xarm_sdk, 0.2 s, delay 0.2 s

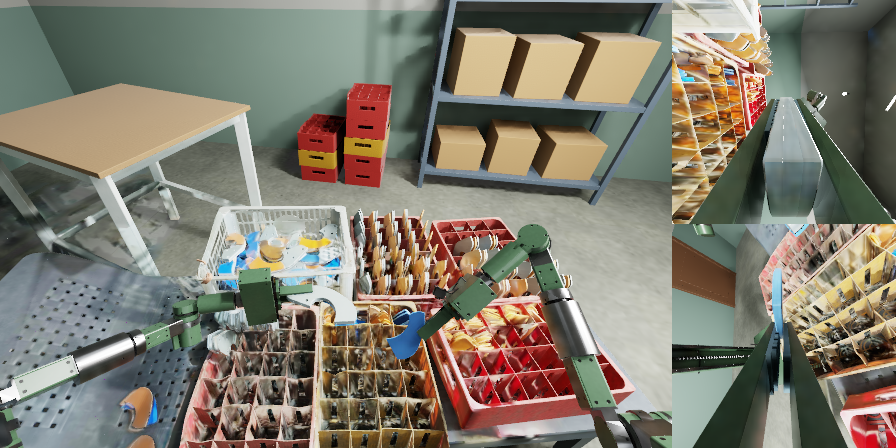R 516 -183 324, -33 71 -62, 70 -25 -67, 4. L 646 71 298, 17 -98 -2, 0 -2 100, 12. Base. Camera 135 -1 908, 79 0 -62, 0 -100 -1
right.set_servo_cartesian([516.0, -183.1, 323.9, -132.9, -24.7, 46.1])
right.set_gripper_position(36)
left.set_servo_cartesian([645.6, 71.3, 297.8, 91.4, -0.3, 9.9])
left.set_gripper_position(118)
base.move(0.0, 0.0, 0.0)

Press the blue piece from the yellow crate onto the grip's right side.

right.set_servo_cartesian([539.2, -176.6, 349.7, -108.5, -17.3, 17.8])
right.set_gripper_position(0)
left.set_servo_cartesian([643.1, 14.3, 287.3, 92.0, -0.3, 10.2])
left.set_gripper_position(0)
base.move(0.0, 0.0, -0.1)
